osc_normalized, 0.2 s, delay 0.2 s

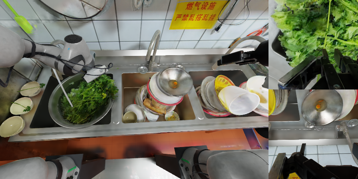R 353 -404 634, 51 2 -86, -1 100 1, 88. L 527 232 303, 8 3 -100, -61 79 -3, 20. Camera 74 -3 937, 50 -6 -87, -6 -100 3

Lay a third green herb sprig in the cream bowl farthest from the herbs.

[0.000, 0.000, 0.000, 0.000, 0.000, 0.000, -1.00, 0.004, -0.002, -0.002, -0.010, -0.010, -0.001, 0.55]
